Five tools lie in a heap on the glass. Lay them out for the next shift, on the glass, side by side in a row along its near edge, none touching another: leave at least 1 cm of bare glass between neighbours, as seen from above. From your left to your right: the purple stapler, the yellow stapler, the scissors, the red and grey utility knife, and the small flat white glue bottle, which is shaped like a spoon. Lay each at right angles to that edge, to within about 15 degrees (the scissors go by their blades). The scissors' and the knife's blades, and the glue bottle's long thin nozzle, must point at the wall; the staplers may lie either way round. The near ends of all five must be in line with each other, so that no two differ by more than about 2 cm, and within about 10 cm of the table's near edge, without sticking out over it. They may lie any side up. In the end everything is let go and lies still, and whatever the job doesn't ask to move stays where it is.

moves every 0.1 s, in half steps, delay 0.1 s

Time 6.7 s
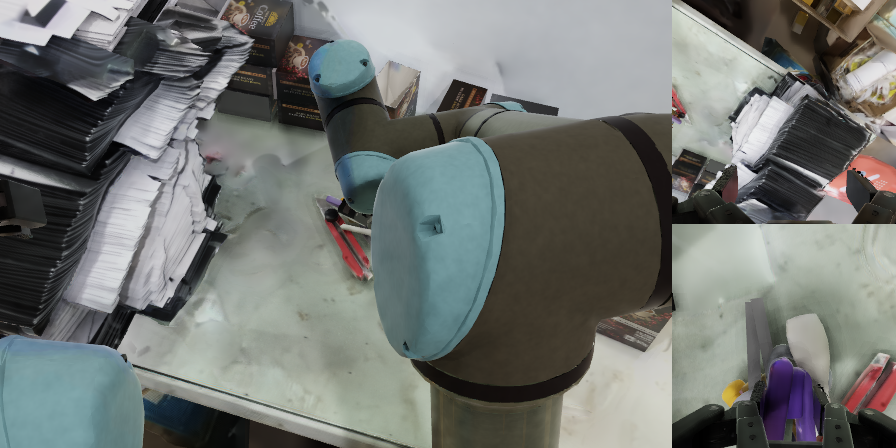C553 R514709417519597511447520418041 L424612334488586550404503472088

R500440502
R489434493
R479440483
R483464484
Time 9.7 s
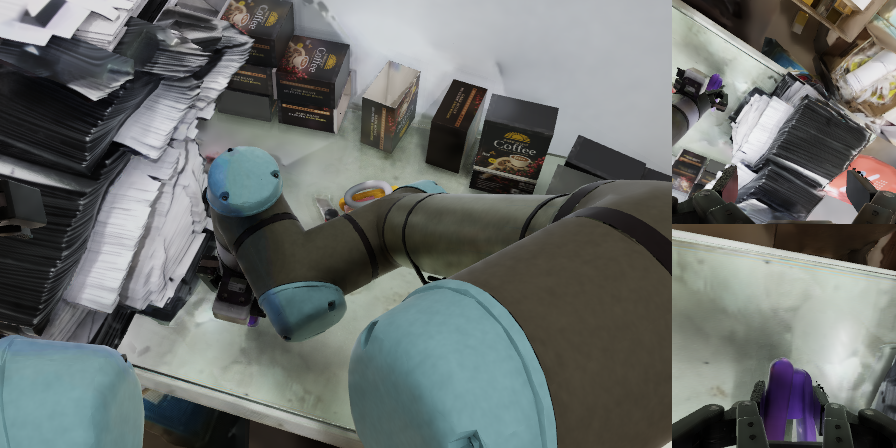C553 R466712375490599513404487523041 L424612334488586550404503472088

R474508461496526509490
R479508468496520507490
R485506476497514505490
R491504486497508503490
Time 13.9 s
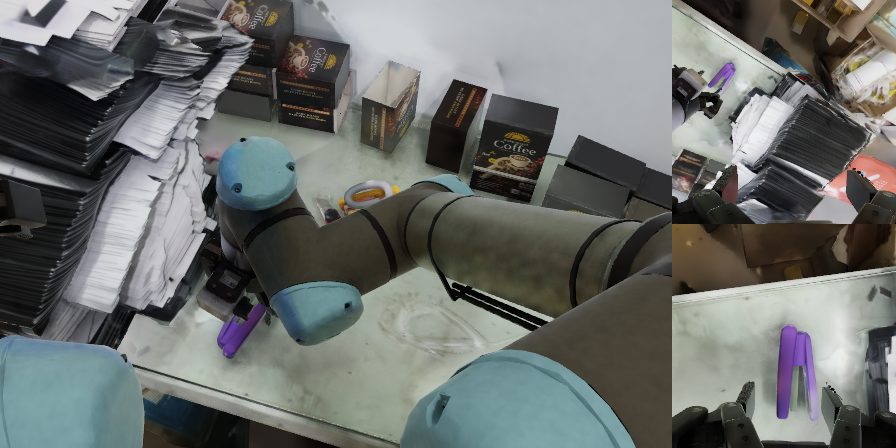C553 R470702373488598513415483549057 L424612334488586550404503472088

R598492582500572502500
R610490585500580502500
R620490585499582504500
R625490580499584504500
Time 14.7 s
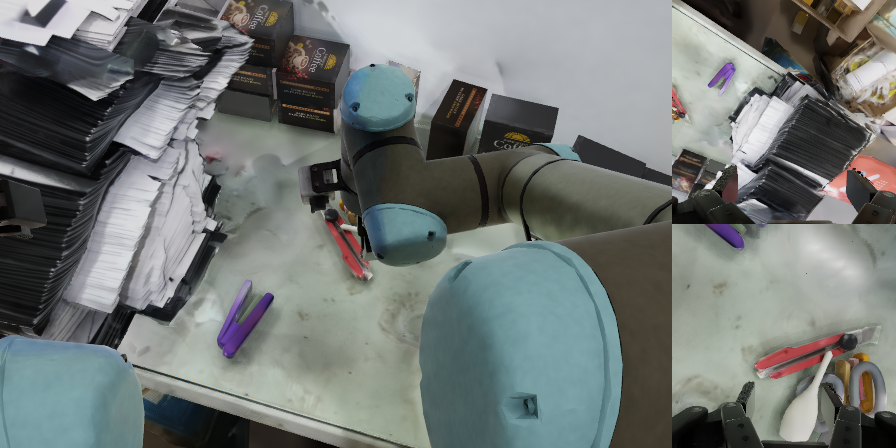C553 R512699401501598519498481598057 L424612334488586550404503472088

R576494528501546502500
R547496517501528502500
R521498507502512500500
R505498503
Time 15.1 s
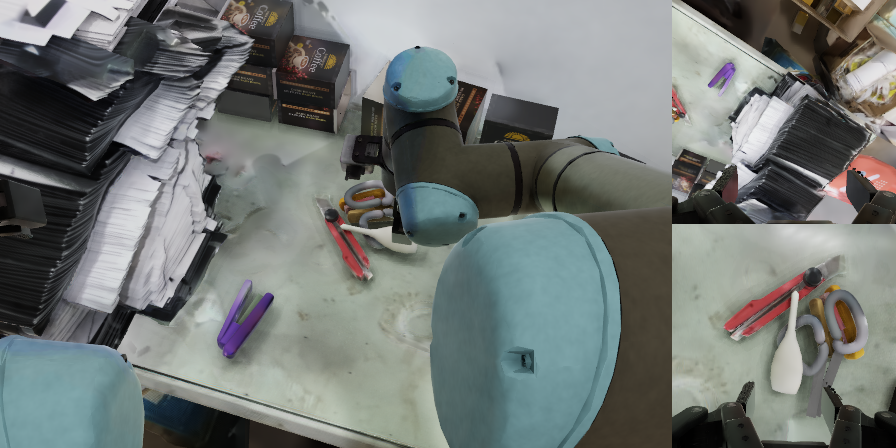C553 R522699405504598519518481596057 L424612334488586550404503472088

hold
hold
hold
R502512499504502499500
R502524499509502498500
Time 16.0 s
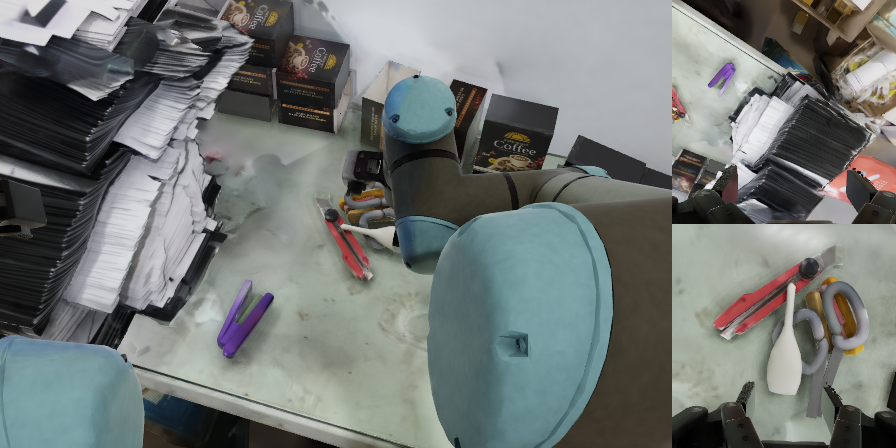C553 R523703405506596526520473594057 L424612334488586550404503472088

R504536501509502498500
R502528500506502499500
R501528502
R503528507
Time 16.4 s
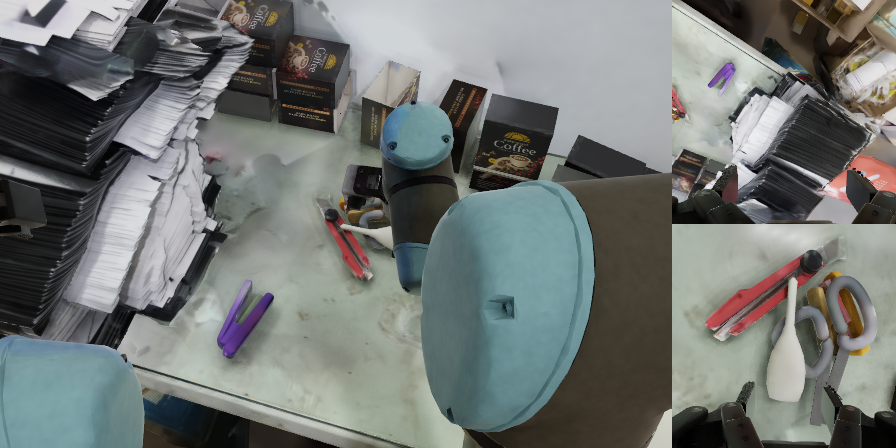C553 R524708405507595531520468593057 L424612334488586550404503472088

R504534509
R503526507
R503520507
R501518504
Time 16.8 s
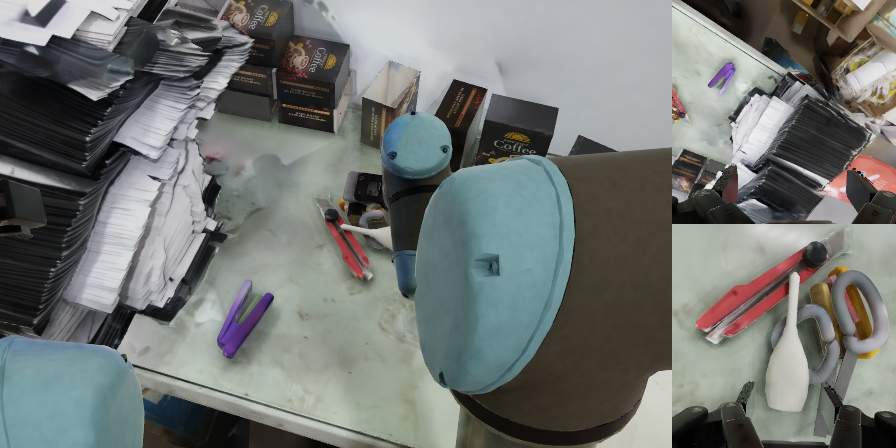C553 R524713407507595531521468593057 L424612334488586550404503472088

R501516504
R501514504
R501508502
R501506502
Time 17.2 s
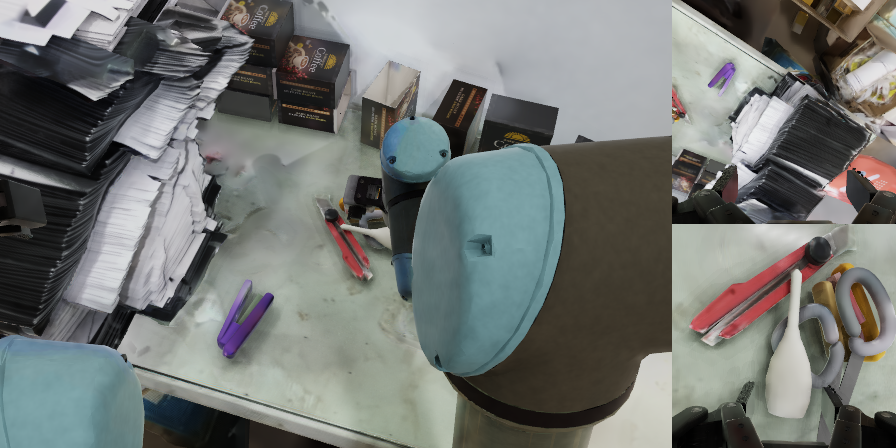C553 R524715407507595531521468593057 L424612334488586550404503472088

R502502500500500500460
R502502500500500500460
R502502500500500500460
R500502500498500500460
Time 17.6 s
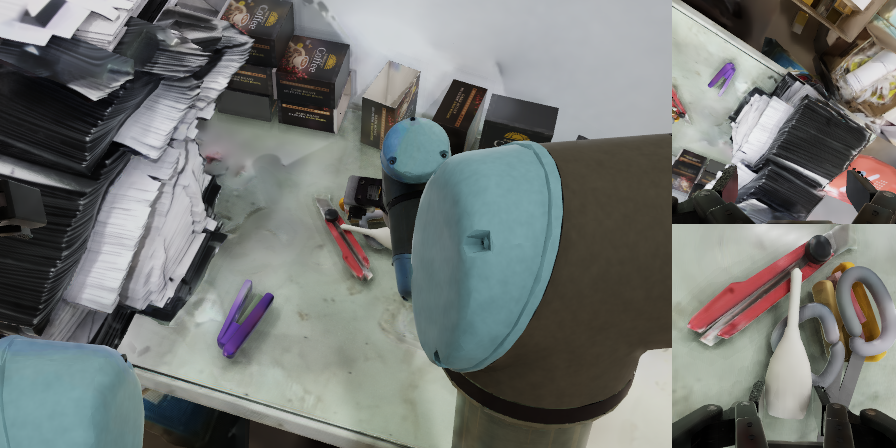C553 R524715408507595531520468593040 L424612334488586550404503472087

R500502500498500500464
R500502500498500500464
R500502500500500500464
hold
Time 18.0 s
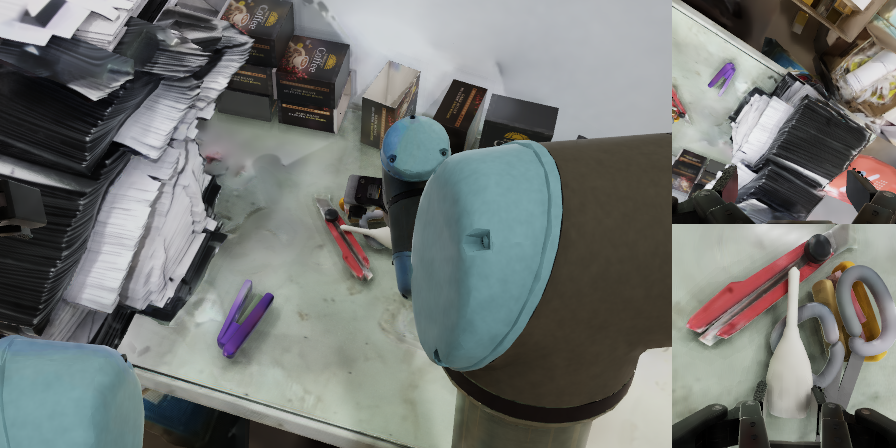C553 R524716408507595530520469593037 L424612334488586550404503472087

hold
hold
hold
R500490498
R500480498
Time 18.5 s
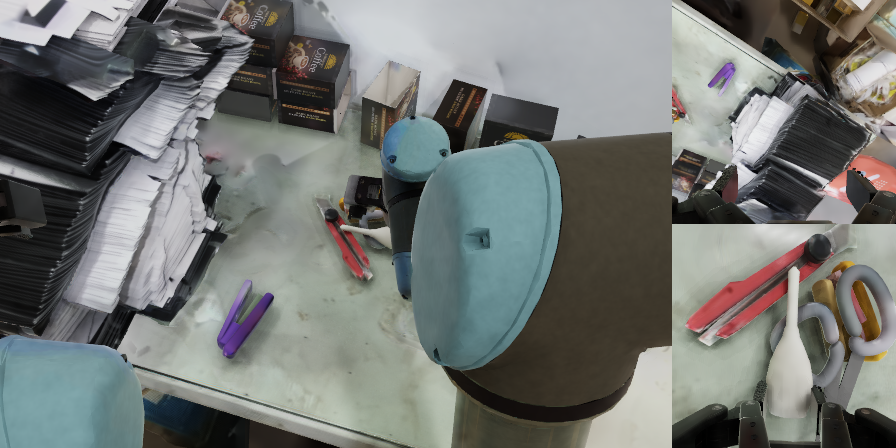C553 R524716408507595530520469593037 L424612334488586550404503472087

R500446500
R499420504
R504416493
R511430480
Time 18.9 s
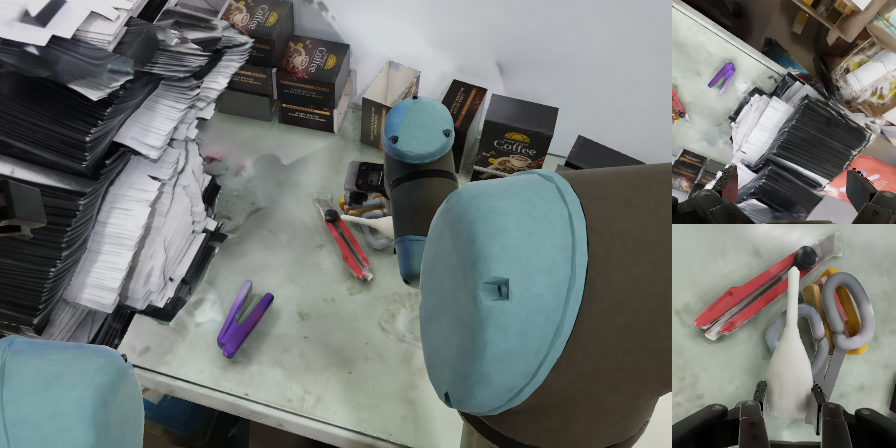C553 R524707407507595530520469593037 L424612334488586550404503472087

R510462482
R506482491
R500498500
hold
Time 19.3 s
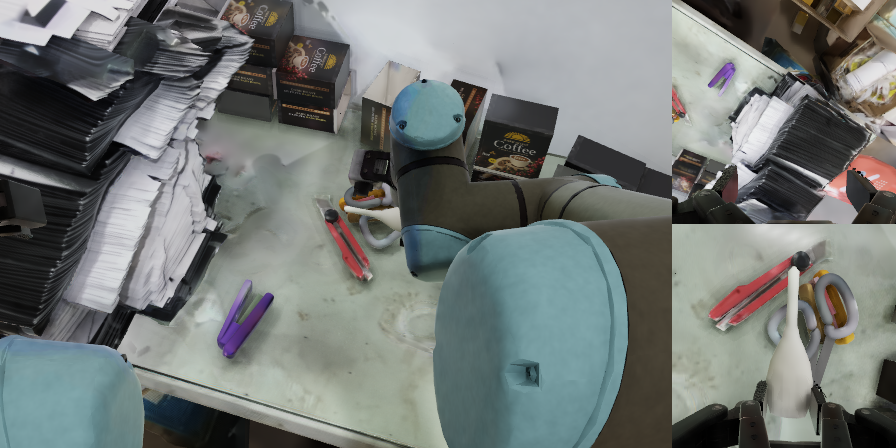C553 R526700405507595530521469593037 L424612334488586550404503472087

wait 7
R503500497500504500490
R512500484499512504490
R526500467497524505490
R541504446493536511490
R549504429493548513490
R555508412492560515490
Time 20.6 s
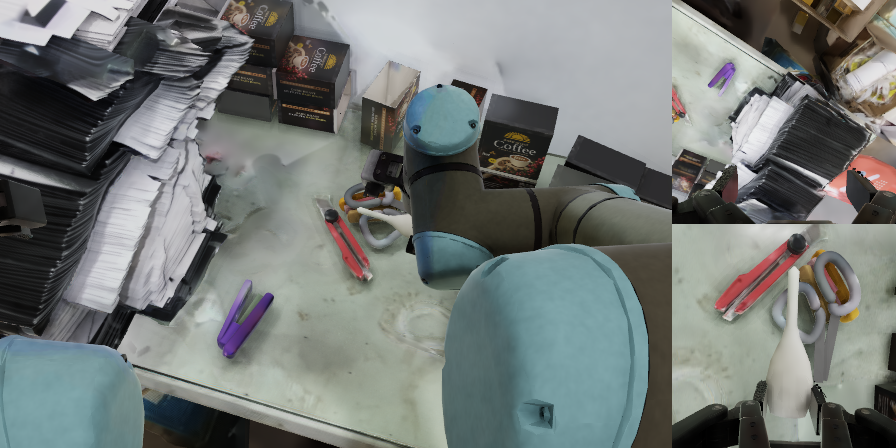C553 R532700397507596526541473587037 L424612334488586550404503472087

R556510400490566516490
R556514390488572516490
R552518383488578518490
R545524377488582516490
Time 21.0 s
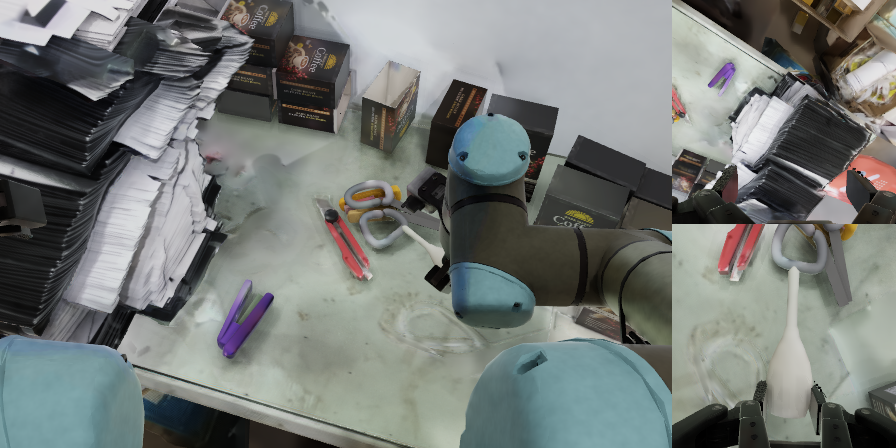C553 R541701380507598518572482567037 L424612334488586550404503472087

R537530375488582516490
R528532377489580514490
R519534383489578512490
R513536392489574510490
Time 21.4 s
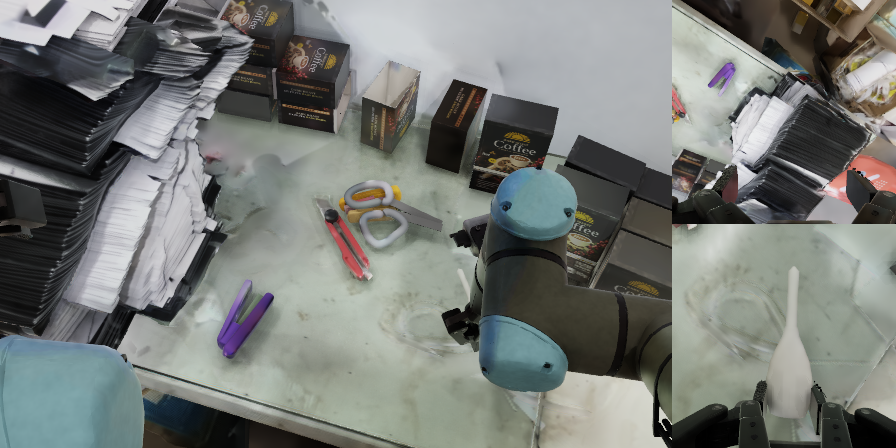C553 R547706358505600508597493523037 L424612334488586550404503472087

R506536403489566510490
R501534416490558508490
R497530432490548506490
R496524448493536504490
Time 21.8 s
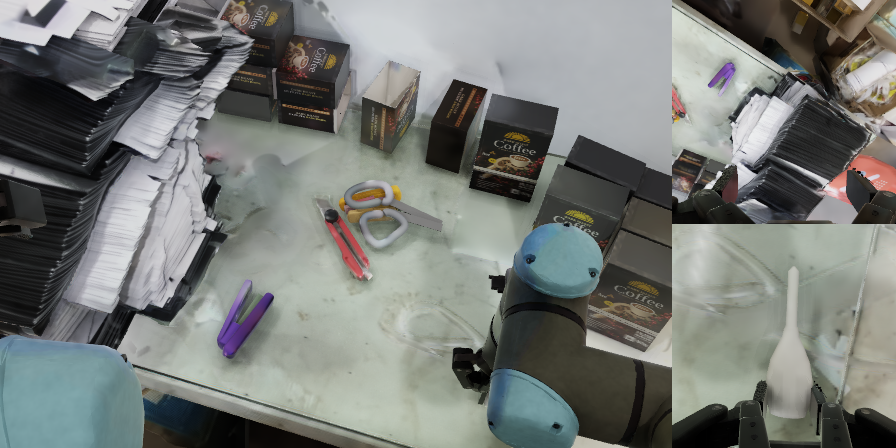C553 R548712342501600501598499482037 L424612334488586550404503472087

R497516467495522503490
R498508483498510501490
R499504494
hold
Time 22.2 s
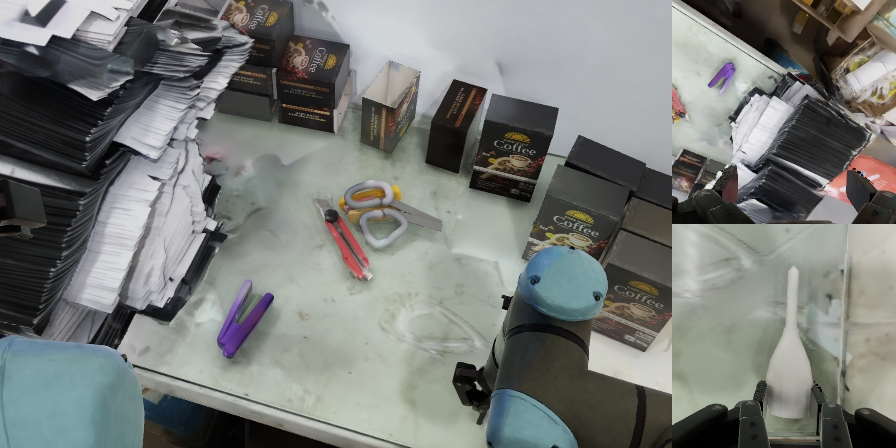C553 R548714337499600499595500469037 L424612334488586550404503472087

hold
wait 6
R500512500
R500522500
R500526500
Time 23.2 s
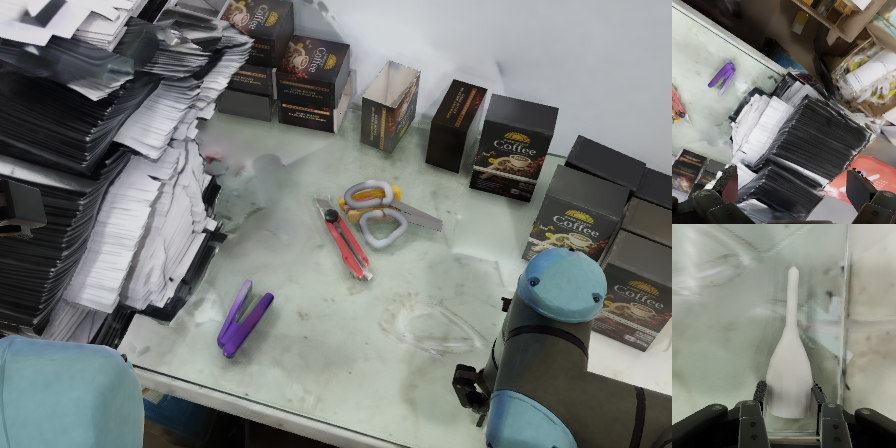C553 R548716336499600498595500469037 L424612334488586550404503472087

R500520500
R500514502
R500510502
R500504500500500500517
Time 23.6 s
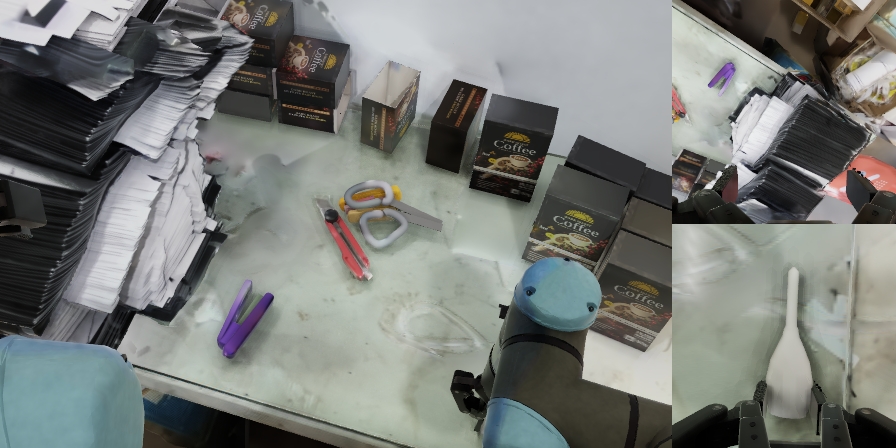C553 R548719336500600498595500469037 L424612334488586550404503472087

R500500500500500500517
R500500500500500500517
R500494498500500500512
R501496504
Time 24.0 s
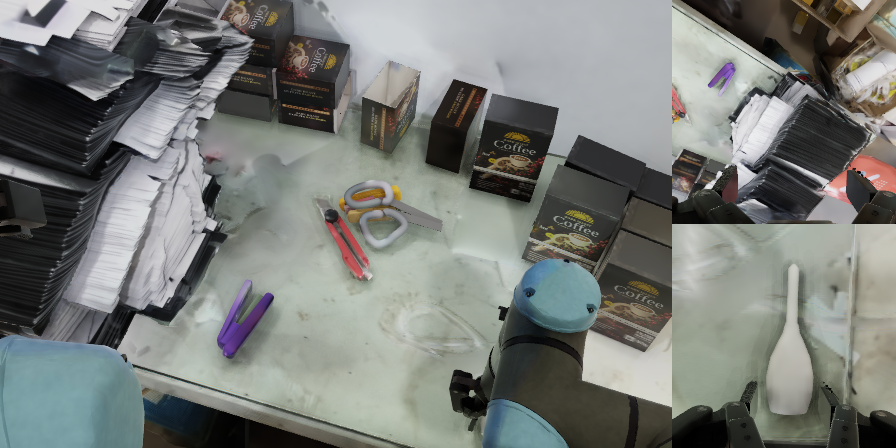C553 R548719336499600498595500469054 L424612334488586550404503472087

R501496504
hold
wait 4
R500470500
R500440500
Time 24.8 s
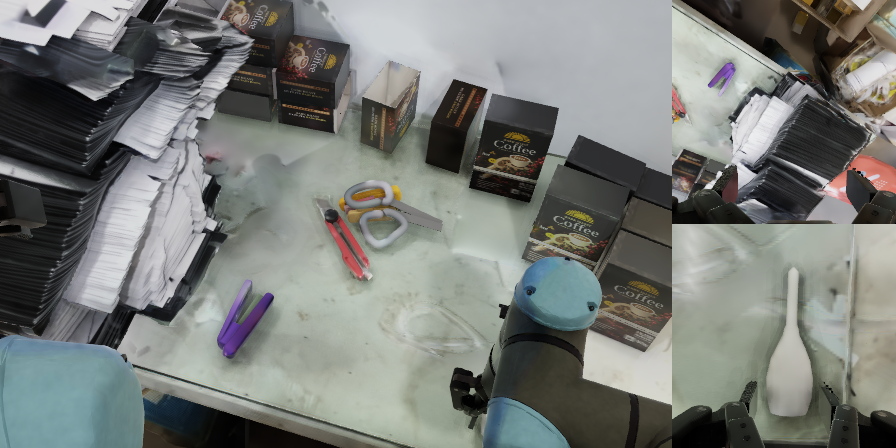C553 R548718336499600498595500469054 L424612334488586550404503472087

R497426514
R494438525
R495466521
R498486508
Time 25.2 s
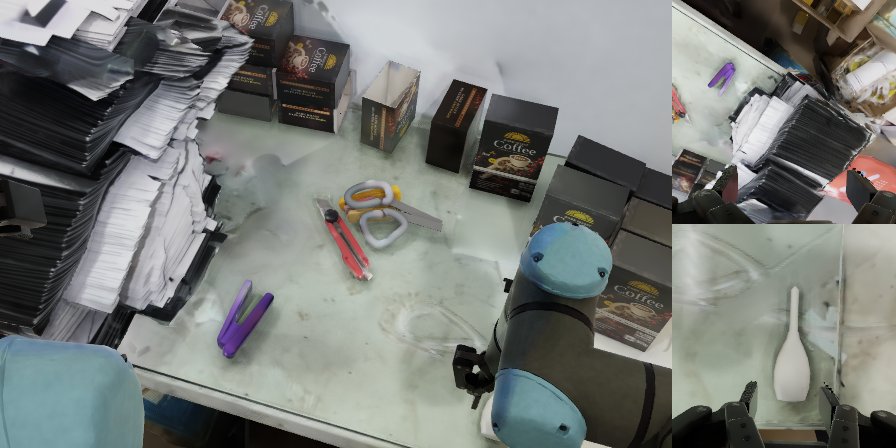C553 R547706340500600498595500469054 L424612334488586550404503472087

hold
hold
R499500504500496500500
R500492516502488499500
R503484540503476497500
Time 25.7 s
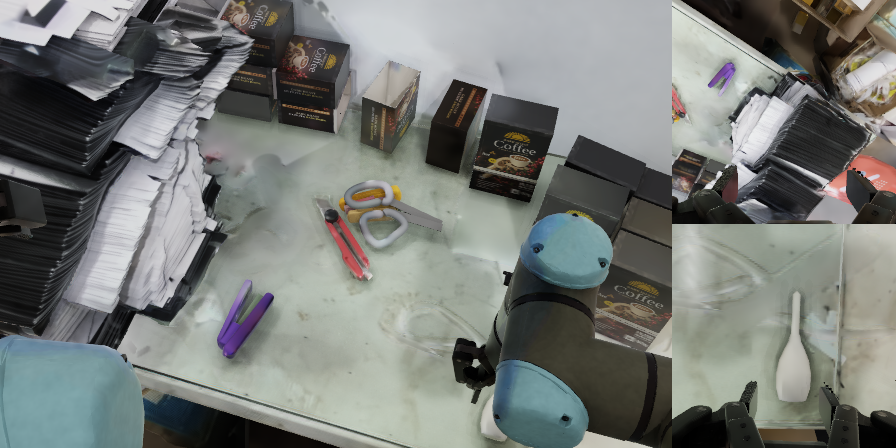C553 R547706340500600498596500472054 L424612334488586550404503472087

R506474563505462495500
R503470585505450495500
R499468600508440494500
R494470616508434492500
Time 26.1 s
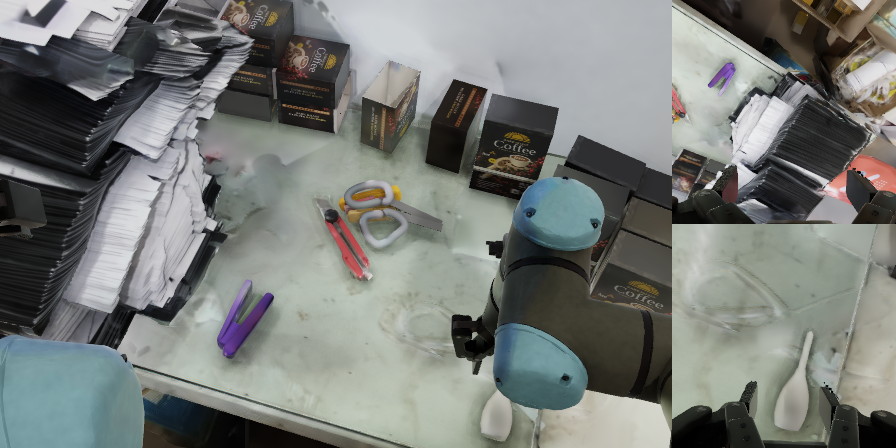C553 R548701354503600502600497500054 L424612334488586550404503472087

R489474627509428490500
R481480637509426488500
R471486641509422488500
R461494641508424485500
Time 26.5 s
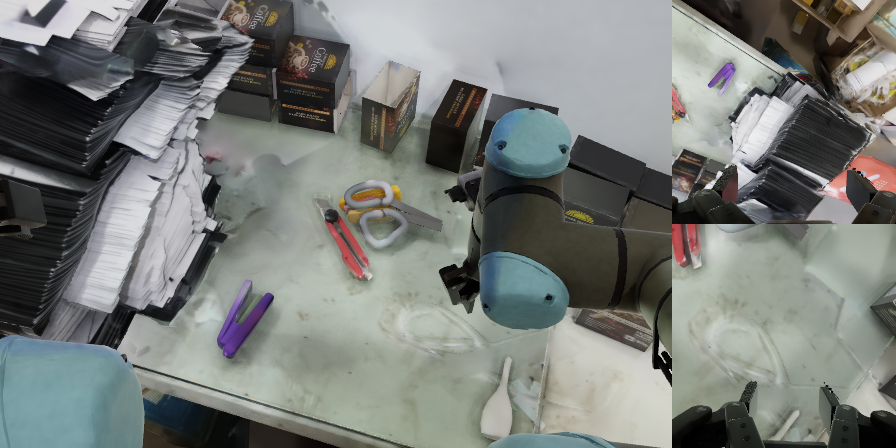C553 R546697375506599509592491539054 L424612334488586550404503472087

R454502635508426485500
R450510628506430485500
R449514615505436487500
R450516601505444489500
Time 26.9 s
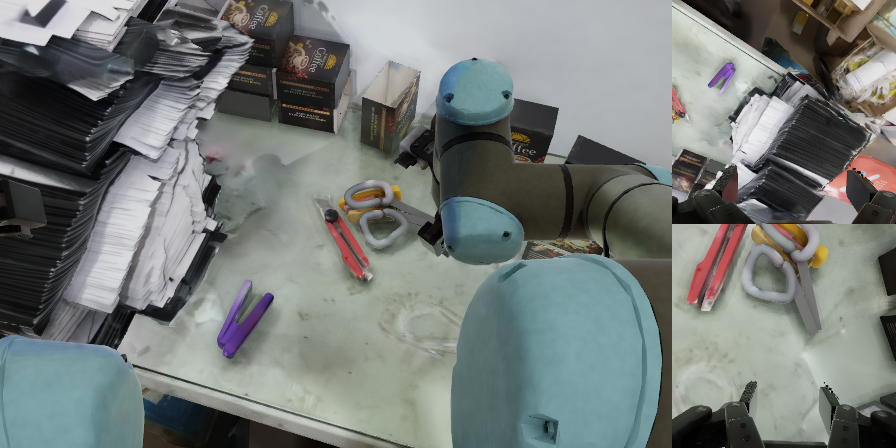C553 R536698401509598518560480578054 L424612334488586550404503472087

R455518580504454491500
R464516559504466493500
R475510535503478495500
R490504516503490497500
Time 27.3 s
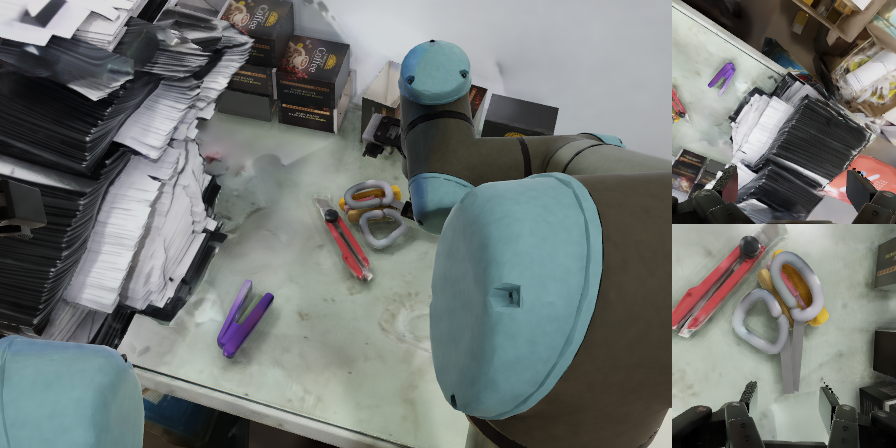C553 R530700412509597522540476588054 L424612334488586550404503472087

R497500505
hold
hold
hold
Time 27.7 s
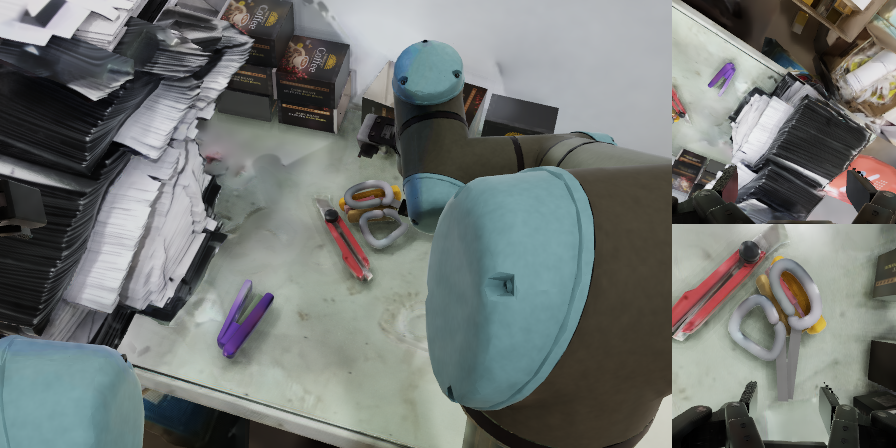C553 R529701414510597523537475589054 L424612334488586550404503472087

hold
R501512502500502500489
R503524505500502500489
R503532507500500500489
R504532507
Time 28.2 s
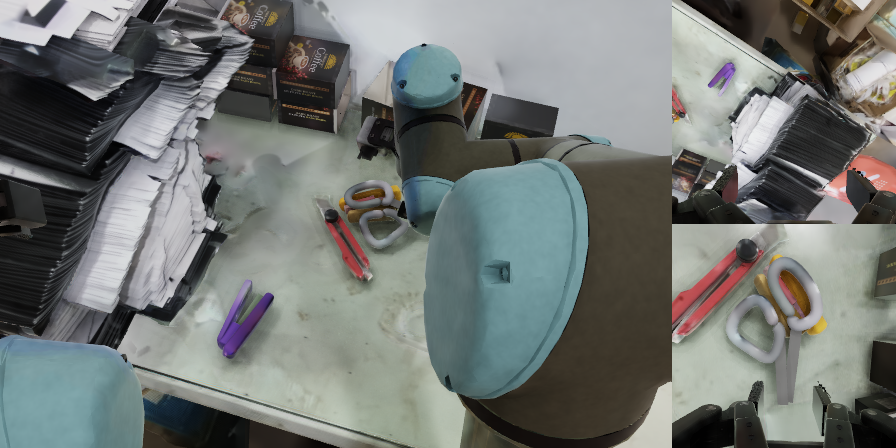C553 R529704415510597523538475589043 L424612334488586550404503472087

R504532507
R505532505
R503532505
R503532505
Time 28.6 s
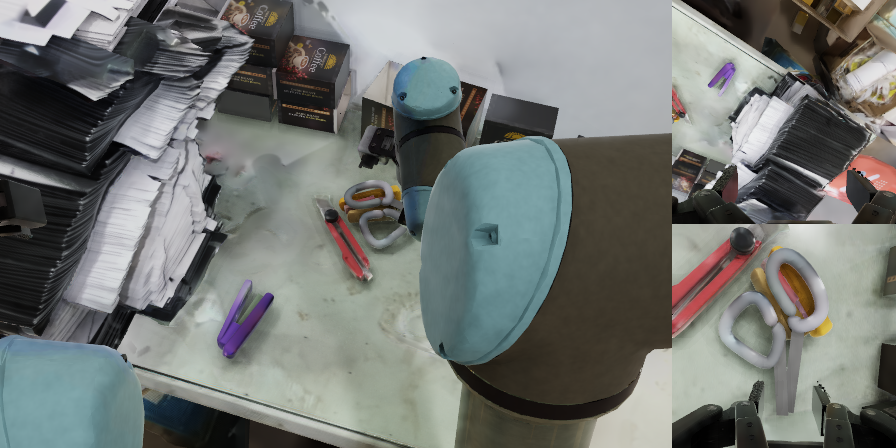C553 R530709416510597523537475589043 L424612334488586550404503472087

R503532507
R503528505
R503524505
R503516503
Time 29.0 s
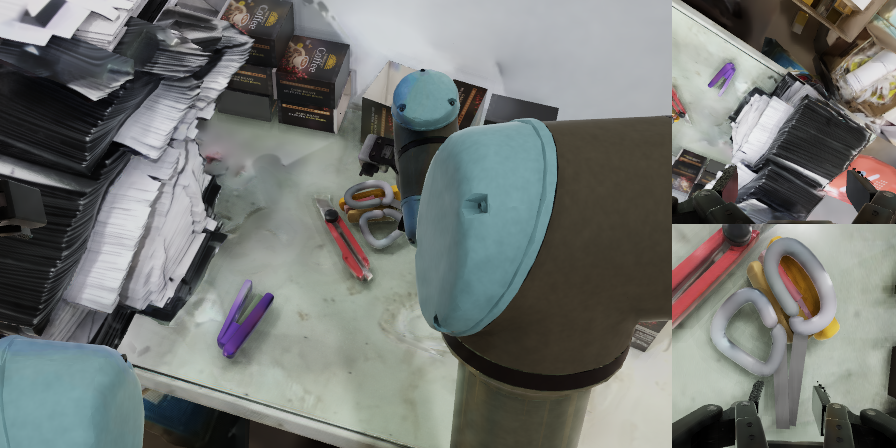C553 R530714417510597523537475589043 L424612334488586550404503472087

R504512501
R502508500
R502506500
R500504500500502500460
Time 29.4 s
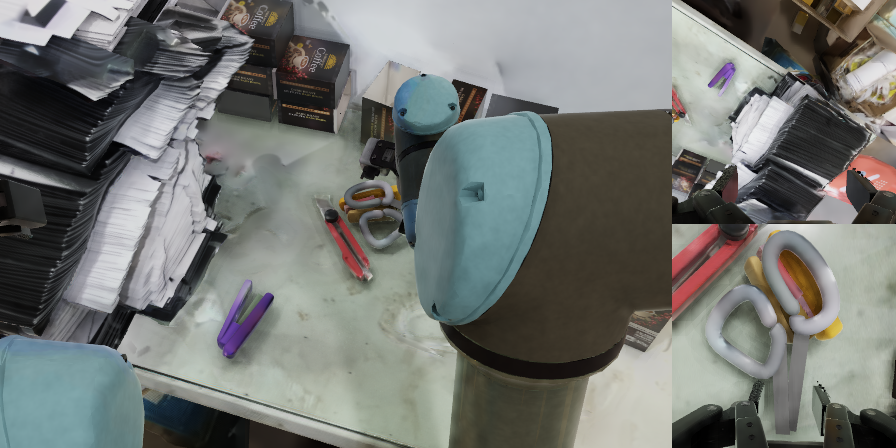C553 R530716417510597523537475589043 L424612334488586550404503472087

R500500500502502500460
R500500500502502500460
R500500498500500500473
R500500498500500500477
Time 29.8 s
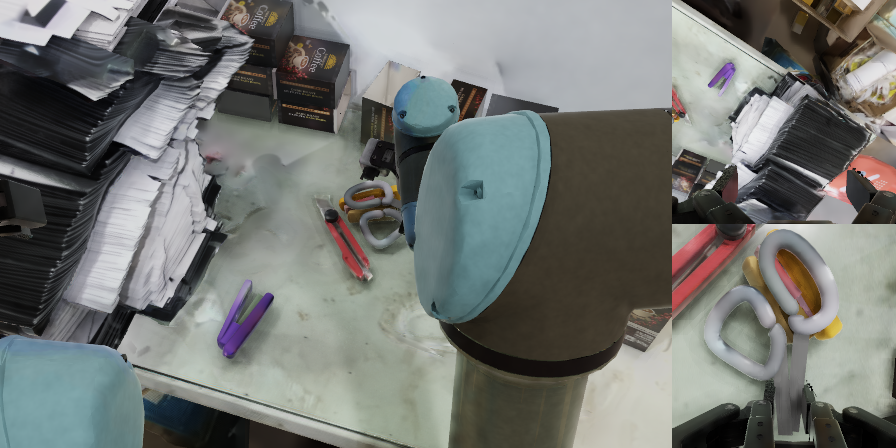C553 R530716418510597524538474589023 L424612334488586550404503472087

R500500498500500500477
R500500500500500500478
hold
hold
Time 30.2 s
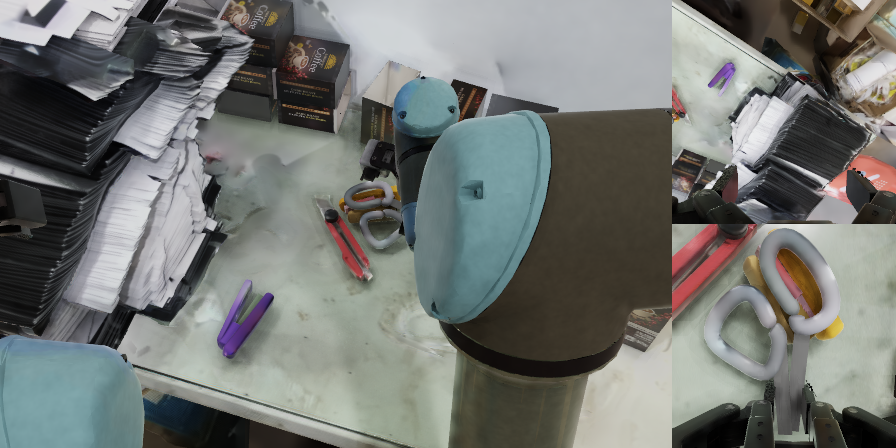C553 R530716417510597523538475589023 L424612334488586550404503472087

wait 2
R500490500
R500480500
R500452500
R500432502
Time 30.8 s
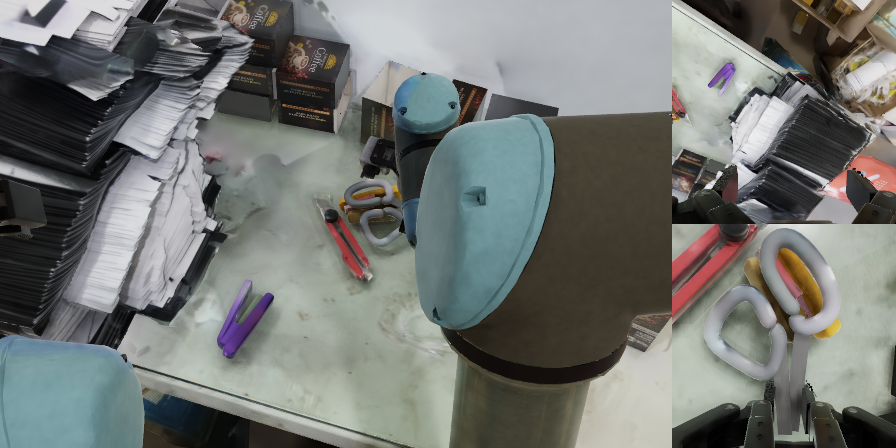C553 R530714417510597523538475589023 L424612334488586550404503472087

R496426491
R493436478
R493464478
R496486489
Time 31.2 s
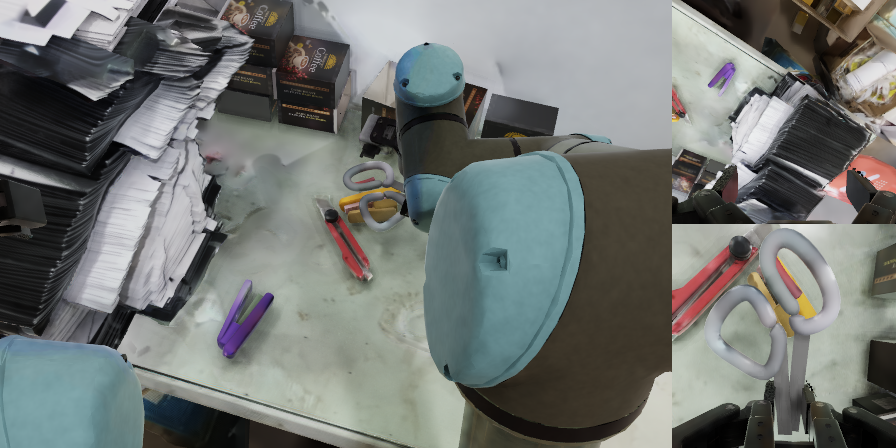C553 R530701414510597523538475589023 L424612334488586550404503472087

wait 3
R499502498500498498490
R496504493499490498490
R491506486497480495490
R487508478495470495490
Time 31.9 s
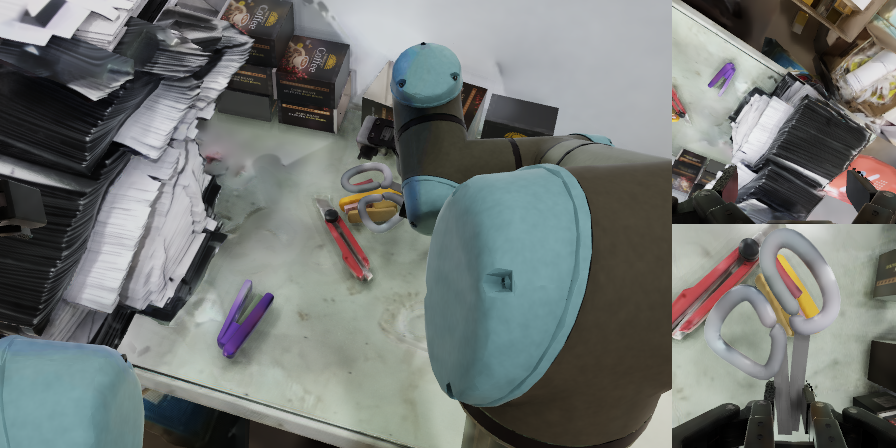C553 R529701414510597523535475590023 L424612334488586550404503472087

R480508471494462492490
R477510466494454490490
R475510459493448488490
R475512455491442486490
